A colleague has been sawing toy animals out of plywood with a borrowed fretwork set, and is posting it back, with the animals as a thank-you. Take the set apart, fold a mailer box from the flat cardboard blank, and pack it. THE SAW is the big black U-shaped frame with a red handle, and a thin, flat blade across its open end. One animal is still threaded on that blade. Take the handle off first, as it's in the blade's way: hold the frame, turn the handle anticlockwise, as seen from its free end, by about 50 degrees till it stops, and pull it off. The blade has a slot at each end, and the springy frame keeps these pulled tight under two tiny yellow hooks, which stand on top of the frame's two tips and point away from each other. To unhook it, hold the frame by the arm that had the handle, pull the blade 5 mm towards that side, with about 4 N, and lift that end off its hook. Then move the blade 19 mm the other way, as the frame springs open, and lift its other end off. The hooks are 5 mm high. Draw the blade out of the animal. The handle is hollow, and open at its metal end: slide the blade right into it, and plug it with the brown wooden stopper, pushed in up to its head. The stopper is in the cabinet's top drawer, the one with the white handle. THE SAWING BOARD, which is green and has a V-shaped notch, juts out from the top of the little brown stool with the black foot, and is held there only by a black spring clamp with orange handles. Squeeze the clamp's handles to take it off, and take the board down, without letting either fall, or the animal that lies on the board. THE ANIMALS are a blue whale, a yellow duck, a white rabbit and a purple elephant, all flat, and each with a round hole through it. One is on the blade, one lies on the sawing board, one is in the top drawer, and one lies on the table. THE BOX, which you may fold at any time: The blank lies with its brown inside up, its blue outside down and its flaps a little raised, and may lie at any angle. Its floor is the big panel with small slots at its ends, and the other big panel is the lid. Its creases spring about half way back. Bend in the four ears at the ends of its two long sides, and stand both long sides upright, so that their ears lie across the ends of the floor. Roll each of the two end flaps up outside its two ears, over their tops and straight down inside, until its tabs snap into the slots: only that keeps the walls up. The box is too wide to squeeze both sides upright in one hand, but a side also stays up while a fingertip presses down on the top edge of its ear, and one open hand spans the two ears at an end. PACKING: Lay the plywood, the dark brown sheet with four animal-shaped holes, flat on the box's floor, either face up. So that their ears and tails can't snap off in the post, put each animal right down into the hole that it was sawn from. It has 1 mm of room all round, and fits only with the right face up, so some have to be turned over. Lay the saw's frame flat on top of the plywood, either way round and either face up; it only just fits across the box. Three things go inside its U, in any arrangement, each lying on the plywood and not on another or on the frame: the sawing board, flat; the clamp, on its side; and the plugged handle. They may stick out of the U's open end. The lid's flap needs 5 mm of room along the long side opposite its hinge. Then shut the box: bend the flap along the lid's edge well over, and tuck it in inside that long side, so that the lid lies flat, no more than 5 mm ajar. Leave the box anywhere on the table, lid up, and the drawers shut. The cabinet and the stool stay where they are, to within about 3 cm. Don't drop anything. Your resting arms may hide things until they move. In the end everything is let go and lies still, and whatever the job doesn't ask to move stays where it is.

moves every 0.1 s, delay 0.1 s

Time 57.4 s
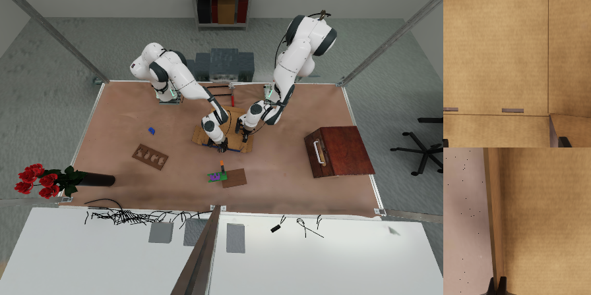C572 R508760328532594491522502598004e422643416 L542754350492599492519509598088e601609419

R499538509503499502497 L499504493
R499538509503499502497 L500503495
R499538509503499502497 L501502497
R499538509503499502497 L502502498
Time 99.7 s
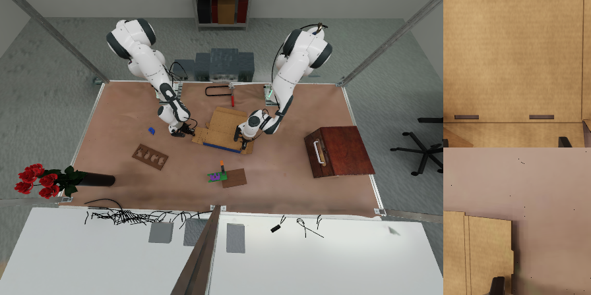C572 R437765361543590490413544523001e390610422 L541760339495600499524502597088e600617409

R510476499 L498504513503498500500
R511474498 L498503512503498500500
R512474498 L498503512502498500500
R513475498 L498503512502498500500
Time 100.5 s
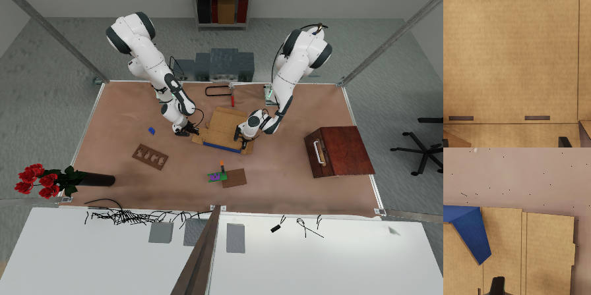C572 R449754358543590491413544523001e390608427 L541760340495600500524501597088e600617409

R502490498 L497502511502498500500
R487487501500501505500 L497502511502498500500
R474482504501501509500 L497502511502498500500
R476470509502501512500 L497502511502498500500
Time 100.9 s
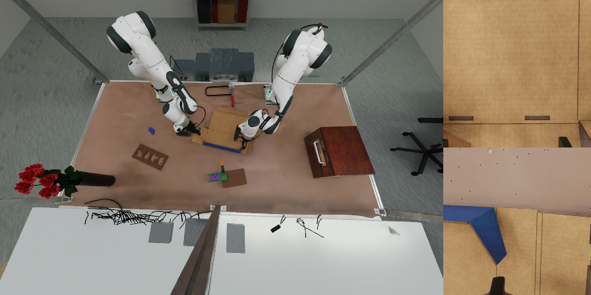C572 R450753357541591491412542523001e390607429 L541760340495600500524501597088e600617409

R483459516503502513500 L497502511502498500500
R502445523503502514500 L497502511502498500500
R516435527504502515500 L497502511502498500500
R514449523502502511500 L497502511502498500500
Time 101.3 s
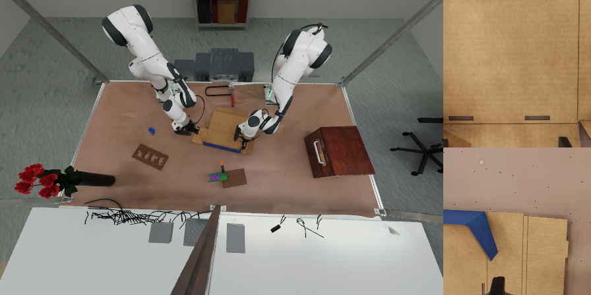C572 R449742359525597495406526524001e386603436 L541760340495600500524501597088e600617409

R506466516501502506500 L497502511502498500500
R496484507500501503500 L497502511502498500500
R489497502500501503500 L497502511502498500500
R488501501500502503500 L497502511502498500500
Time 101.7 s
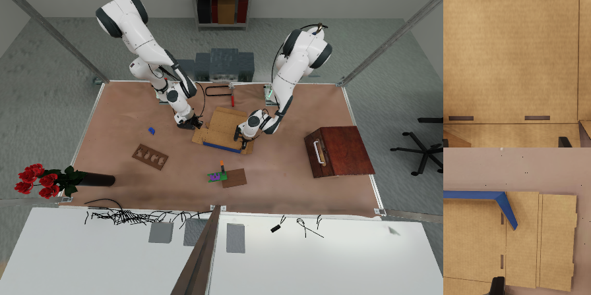C572 R453733362522597495406523524001e382599442 L541760340495600500524501597088e600617409

R491501502500501503500 L497502511502498500500
R494500503 L497502511502498500500
R497499503 L497502511502498500500
R499498503 L497502511502498500500
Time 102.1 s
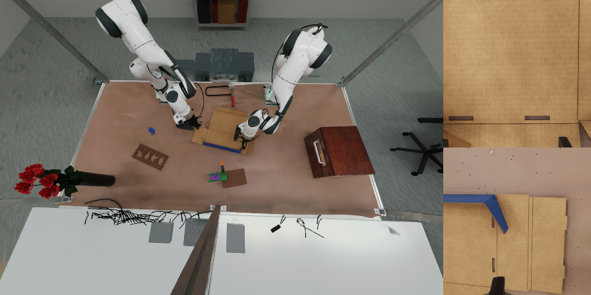C572 R450734362520598495405520525001e382599442 L541760340495600500524501597088e600617409

R500497502 L497502511502498500500
R500497502 L497502511502498500500
R500497501 L497502511502498500500
R500497501 L497502511502498500500
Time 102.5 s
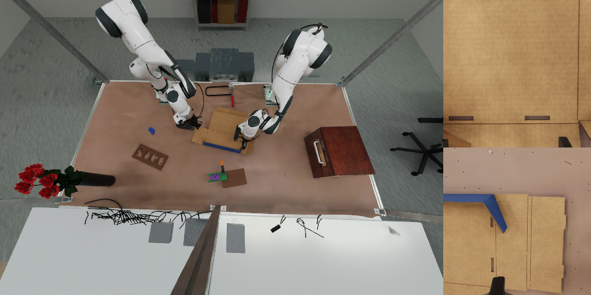C572 R450734362520598495405520525001e382599442 L541760340495600500524501597088e600617409

R499498501 L497502511502498500500
L497502511502498500500
L497502511502498500500
L497502511502498500500
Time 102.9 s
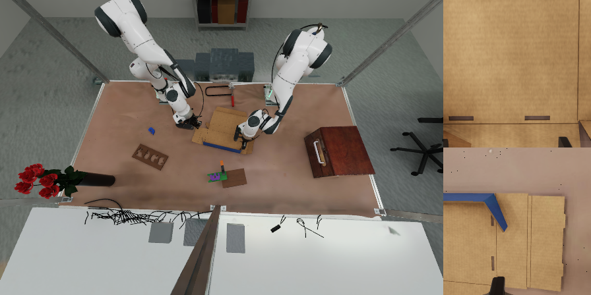C572 R450733363520598495405520525001e381599442 L541760340495600500524501597088e600617409

L497502511502498500500
L497502511502498500500
R496514501499500497540 L497502511502498500500
R491528502498500493540 L497502511502498500500
R488541503497500490540 L497502511502498500500
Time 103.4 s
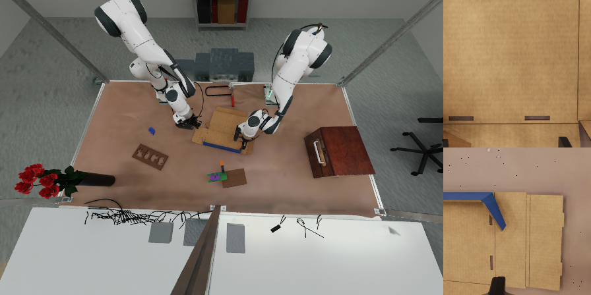C572 R449735364522597496406523526014e382599442 L541760340495600500524501597088e600617409

R489538501497500493540 L497502511502498500500
R487543498496500494540 L497502511502498500500
R489547496496500493532 L497502511502498500500
R488552495496500491520 L497502511502498500500
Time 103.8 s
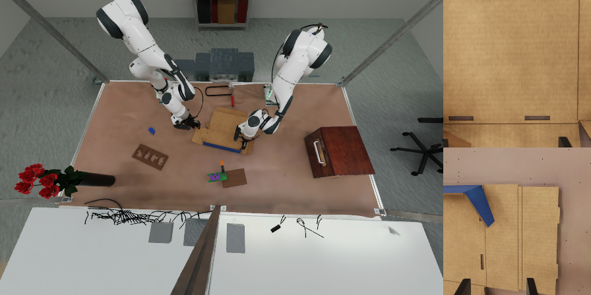C572 R446744367532594494409533525062e384600440 L541760340495600500524501597088e600617409

R488545493496500495508 L497502511502498500500
R489546491497500497500 L497502511502498500500
R494545490497501497500 L497502511502498500500
R500542490498501497500 L497502511502498500500
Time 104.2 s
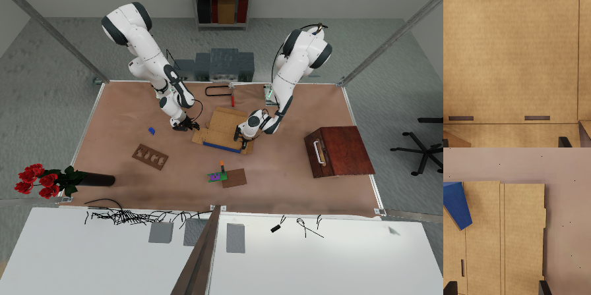C572 R442754368539592492411540524070e388604434 L541760340495600500524501597088e600617409

R501541490 L497502511502498500500
R502535490 L497502511502498500500
R503528491 L497502511502498500500
R503523492 L497502511502498500500
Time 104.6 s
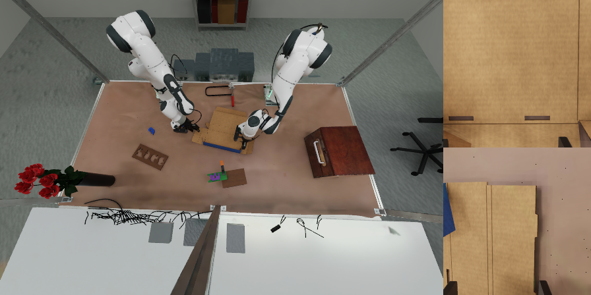C572 R442761367541591492412541523070e391607428 L541760340495600500524501597088e600617409

R502520493 L497502511502498500500
R501518493 L497502511502498500500
R500516494 L497502511502498500500
R501515494 L497502511502498500500
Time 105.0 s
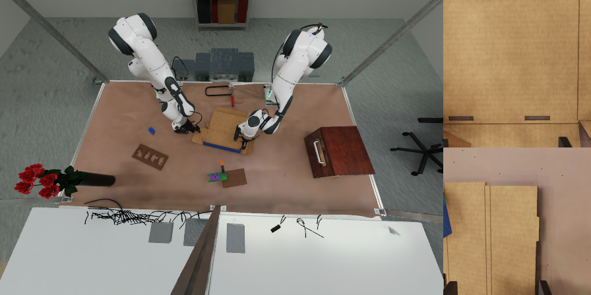C572 R443763367541591492412542523070e392609427 L541760340495600500524501597088e600617409

R503515493 L497502511502498500500
R505515493 L497502511502498500500
R506515493 L497502511502498500500
R506516493 L497502511502498500500
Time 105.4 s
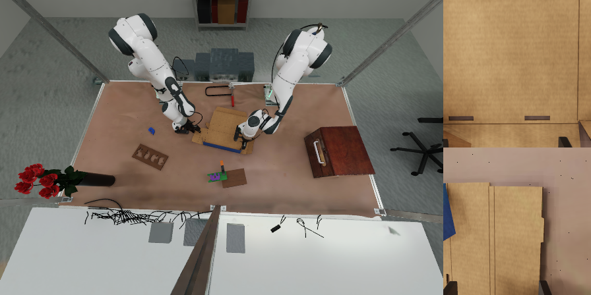C572 R444762366541591491412542523070e392609426 L541760340495600500524501597088e600617409

R506516493499502502500 L497502511502498500500
R506516493499502503500 L497502511502498500500
R506516493499502503500 L497502511502498500500
R505516494500502503500 L497502511502498500500
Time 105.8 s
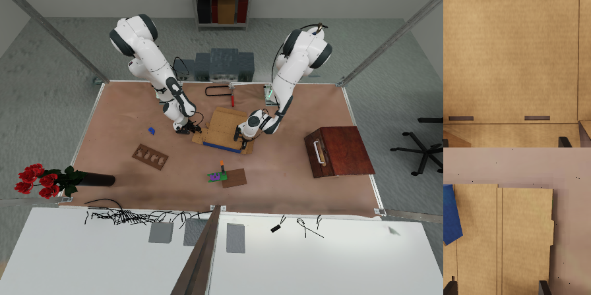C572 R446762365541591491412542522070e393609426 L541760340495600500524501597088e600617409

R503516496500502502500 L497502511502498500500
R502513496500502502500 L497502511502498500500
R502510496500502503500 L497502511502498500500
R503507496500502503500 L497502511502498500500
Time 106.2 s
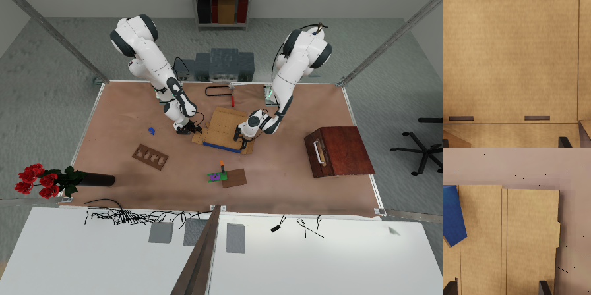C572 R446762365542590491412543522070e393610426 L541760340495600500524501597088e600617409

R504505496500502503500 L497502511502498500500
R505501496500502502500 L497502511502498500500
R505497496 L497502511502498500500
R506493495 L497502511502498500500
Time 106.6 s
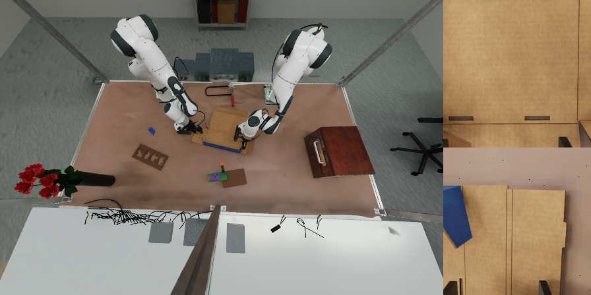C572 R448762365541591491412542523070e393609426 L541760340495600500524501597088e600617409

R506490495 L497502511502498500500
R508486495 L497502511502498500500
R510484495 L497502511502498500500
R511484495 L497502511502498500500
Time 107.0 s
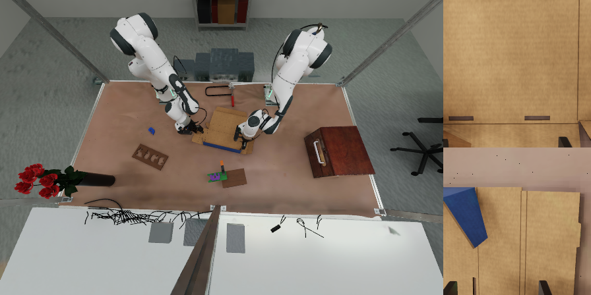C572 R450758364541591491412541523070e393609427 L541760340495600500524501597088e600617409

R512484496 L497502511502498500500
R514485496 L497502511502498500500
R515486495 L497502511502498500500
R513490495 L497502511502498500500
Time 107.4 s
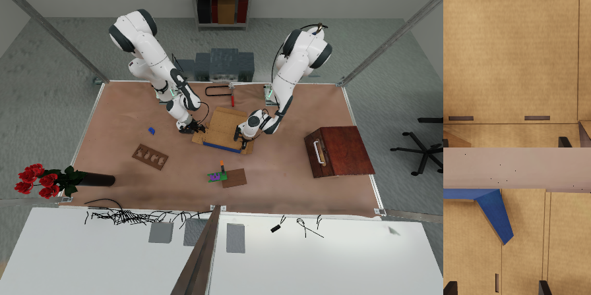C572 R455753362540591491412541523070e393607430 L541760340495600500524501597088e600617409

R511494495 L497502511502498500500
R509497495 L497502511502498500500
R508498494 L497502511502498500500
R508498494 L497502511502498500500
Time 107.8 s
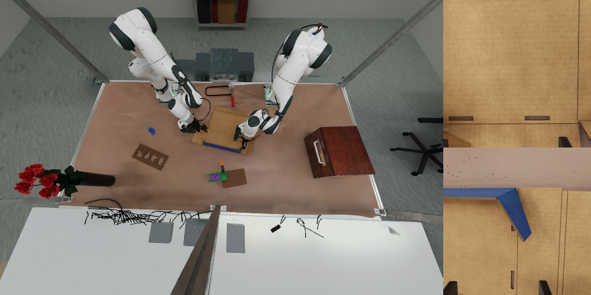C572 R459750362540591490412541523070e393606432 L541760340495600500524501597088e600617409

R507499495 L497502511502498500500
R505501496 L497502511502498500500
R503502497 L497502511502498500500
R501503497 L497502511502498500500
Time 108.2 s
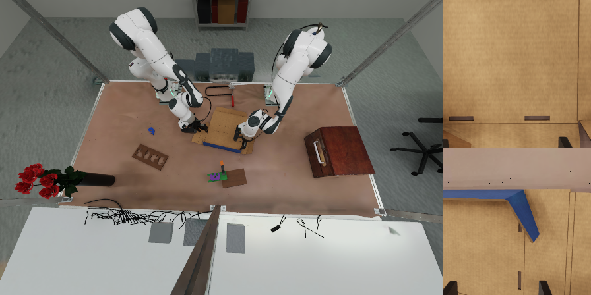C572 R460749361540591490412541523070e393606432 L541760340495600500524501597088e600617409

R501503497 L497502511502498500500
R501503497 L497502511502498500500
R501503497 L497502511502498500500
R501503498 L497502511502498500500
R501504498 L497502511502498500500
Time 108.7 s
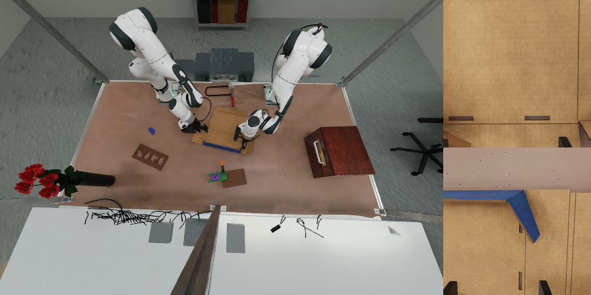C572 R460749361540591490412541523070e393606432 L541760340495600500524501597088e600617409

R501504499 L497502511502498500500
R501504499 L497502511502498500500
R501504499 L497502511502498500500
R501504499 L497502511502498500500
R501504499 L497502511502498500500
R500503499 L497502511502498500500
R500502499 L497502511502498500500
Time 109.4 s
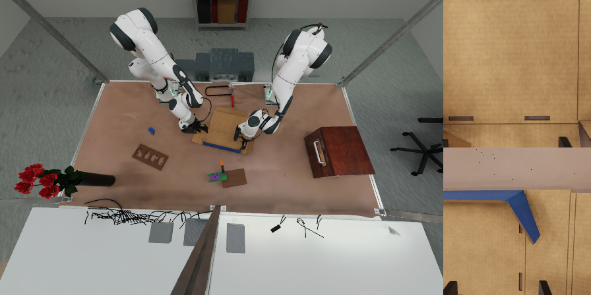C572 R460750361540591490412541524070e393607432 L541760340495600500524501597088e600617409

L497502511502498500500
L497502511502498500500
L497502511502498500500
L497502511502498500500
R487503503 L497502511502498500500
R475507507 L497502511502498500500
R463510510 L497502511502498500500
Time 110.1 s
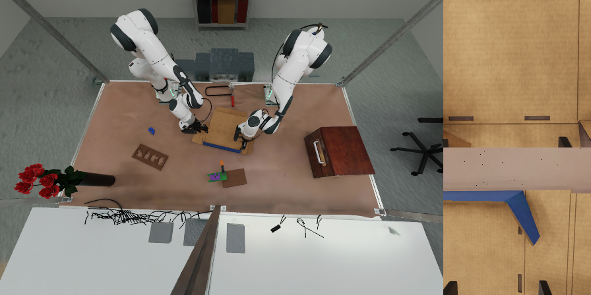C572 R459751361540591491412541524070e393607431 L541760340495600500524501597088e600617409

R454512513 L497502511502498500500
R456512514 L497502511502498500500
R461510514 L497502511502498500500
R474504512 L497502511502498500500
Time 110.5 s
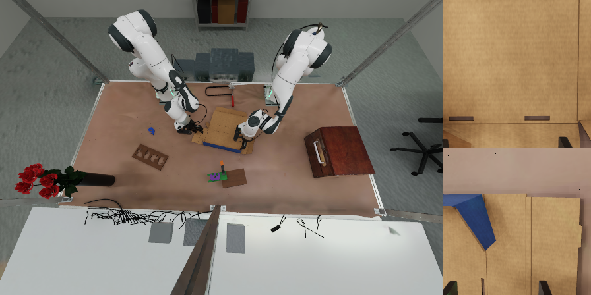C572 R447756363539592491412540525070e392607430 L541760340495600500524501597088e600617409

R484505510 L497502511502498500500
R491508509 L497502511502498500500
R494506508 L497502511502498500500
R494510507 L497502511502498500500
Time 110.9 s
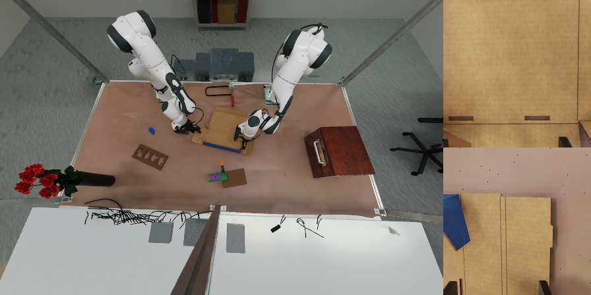C572 R444758364540591491412541525070e391607429 L541760340495600500524501597088e600617409

R494513505 L497502511502498500500
R495514504 L497502511502498500500
R496512502 L497502511502498500500
R497511500 L497502511502498500500
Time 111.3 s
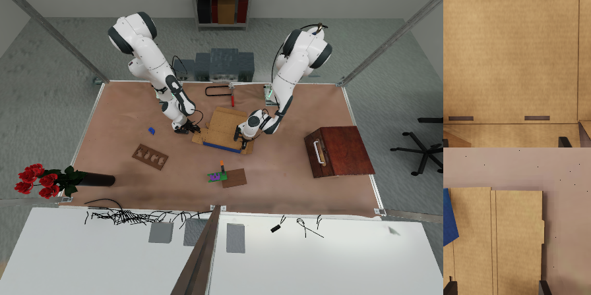C572 R443761366540591491412541524070e392608428 L541760340495600500524501597088e600617409

R498510499 L497502511502498500500
R499508498 L497502511502498500500
R499507498 L497502511502498500500
R499506498 L497502511502498500500
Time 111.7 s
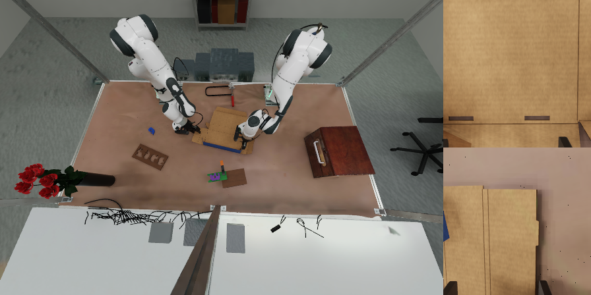C572 R443764366540591491412541524070e393610426 L541760340495600500524501597088e600617409

R499506499 L497502511502498500500
R499506499 L497502511502498500500
R499505499 L497502511502498500500
R499503499 L497502511502498500500
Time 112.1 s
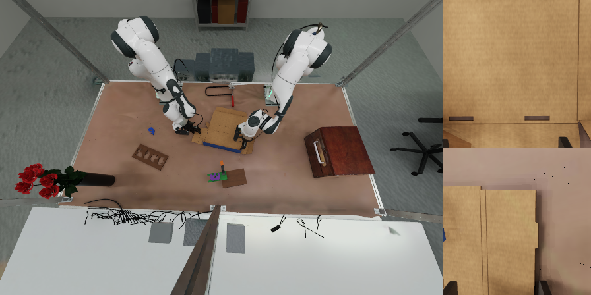C572 R443765366540591491412541524070e394611425 L541760340495600500524501597088e600617409

R499502499 L498502511502498500500
R498501499 L497502511502498500500
L497502511502498500500
L497502511502498500500
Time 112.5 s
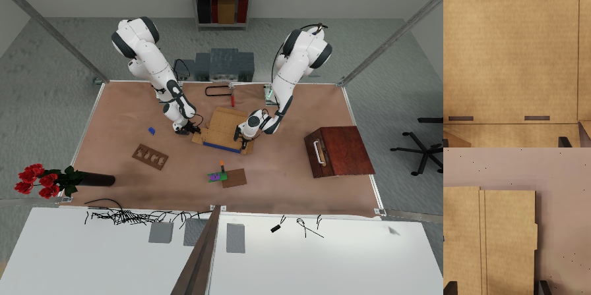C572 R443766366540591490412541524070e394611424 L541760340495600500524501597088e600617409

L497502511502498500500
L497502511502498500500
L498502511502498500500
L497502511502498500500
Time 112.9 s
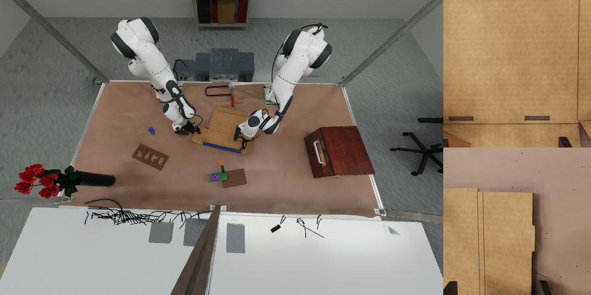C572 R442766365540591490412541524070e394611424 L541760340495600500524501597088e600617409

L497502511502498500500
L498502511502498500500
R501501500 L498502511502498500500
R500502500 L498502511502498500500
R500503500 L497502511502498500500
R500503500 L497502511502498500500
R500504501 L498502511502498500500
R500505501 L498502511502498500500
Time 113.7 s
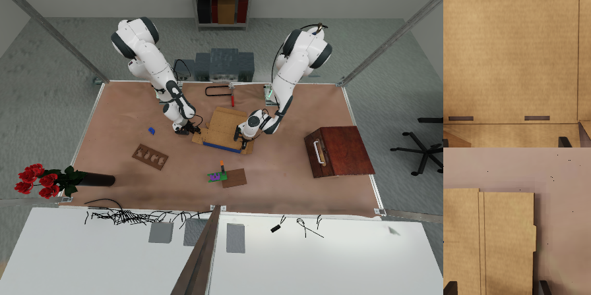C572 R443766365540591490412541524070e394611424 L541760340495600500524501597088e600617409

R500505501 L497502511502498500500
R500505501 L498502511502498500500
R500505501 L497502511502498500500
R500505501 L497502511502498500500
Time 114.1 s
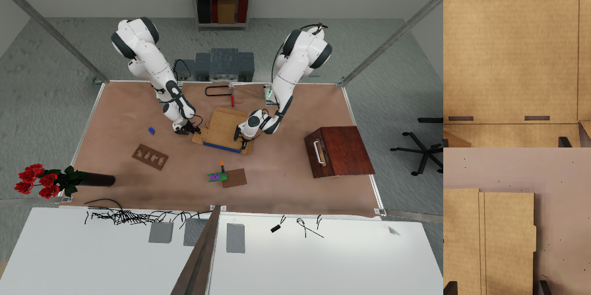C572 R443766365540591489412541524070e394611424 L541760340495600500524501597088e600617409

R500505501 L498502511502498500500
R500505501 L498502511502498500500
R500505501 L498502511502498500500
R500505501 L498502511502498500500
R500505501 L498502511502498500500
R500505501 L497502511502498500500
R500505501 L498502511502498500500
R500505501 L498502511502498500500
R501504501 L498502511502498500500
R502503501 L498502511502498500500
R503502500 L497502511502498500500
R504502500 L498502511502498500500
R505502500 L498502511502498500500
R505502500 L498502511502498500500
R505502501 L498502511502498500500
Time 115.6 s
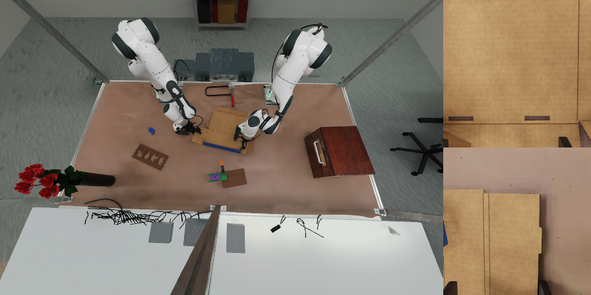C572 R444766365540591489412542523071e394611424 L541760340495600500524501597088e600617409

R505502501 L498502511502498500500
R506502500 L497502511
R507502500 L498502511502498500500
R509502500 L497502510
R510502499 L497502511
R510502499 L497502510
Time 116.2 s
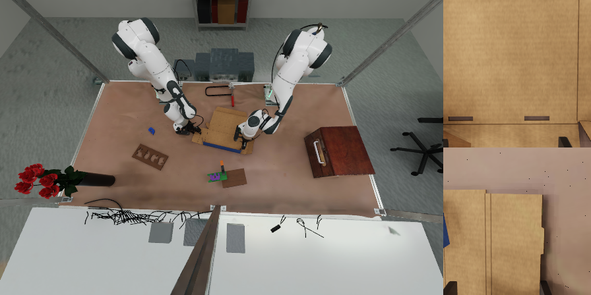C572 R444766365540591489412541523071e394611424 L541760340495600500524501597088e600617409

R509502500 L497501510
R508502501 L498500509
R507502501 L499499508
R500500500500500500500 L499498507
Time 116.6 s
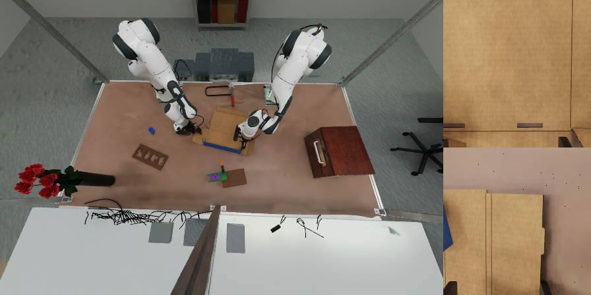C572 R445766364540591489412541523071e395612423 L541761341495600501525501597088e600617408

L499498507
L499498506
L500498505
L501498504
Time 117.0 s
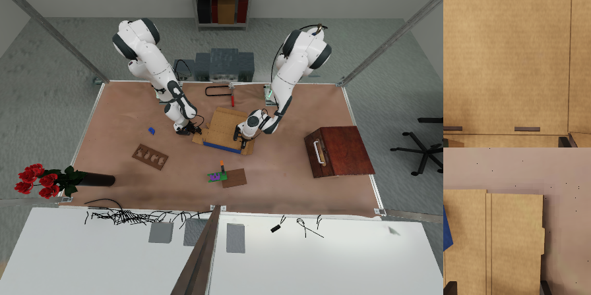C572 R445766364540591489412541523071e395612423 L540761342495600501523500597088e600617408

L502497502
L502497501
L502497501
L502497500
L502493500
R500499500 L502489500
